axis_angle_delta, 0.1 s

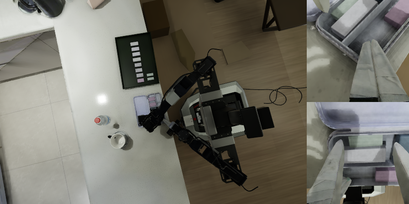R 386 -103 38, 15 -2 -99, -5 -100 1, 50. L 315 -57 21, 56 -72 -41, -79 -62 0, 0. Camera 389 -92 1234, -2 -9 -100, -97 23 0

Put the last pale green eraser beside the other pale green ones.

right position: -0.1 0.3 0.0; rotation: 0.54 0.59 0.59 0.8; gripper: 5.0
left position: -0.3 0.3 -0.8; rotation: 0.70 0.65 -0.28 1.8
